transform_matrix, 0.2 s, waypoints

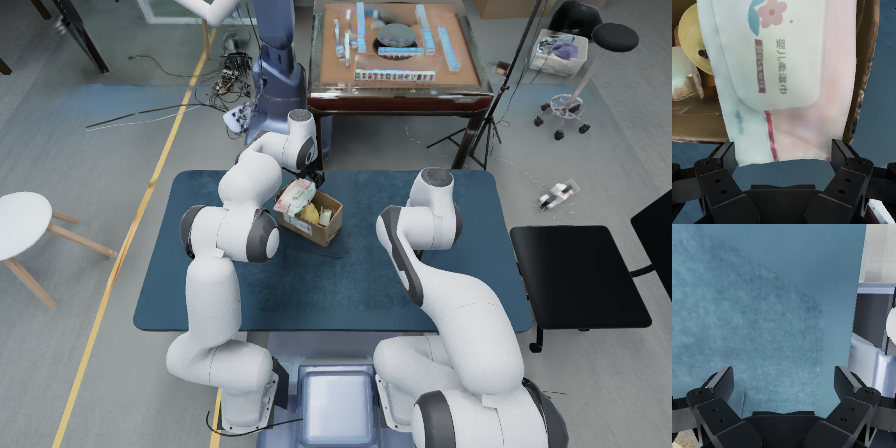R 327 -251 304, 0 1 -100, -100 -1 0, 85. L 669 71 175, 0 0 -100, 53 85 1, 75. Camera -149 -33 1235, 51 0 -86, -1 -100 0
right matrix: 0.015 -1.000 -0.002 0.327 -1.000 -0.015 0.011 -0.251 -0.011 0.002 -1.000 0.304; gripper: 0.085
left matrix: -0.849 0.528 0.004 0.669 0.528 0.849 0.003 0.071 -0.002 0.005 -1.000 0.175; gripper: 0.075

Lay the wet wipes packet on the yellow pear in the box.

left matrix: -0.847 0.532 0.001 0.671 0.532 0.847 -0.003 0.072 -0.002 -0.002 -1.000 0.175; gripper: 0.085
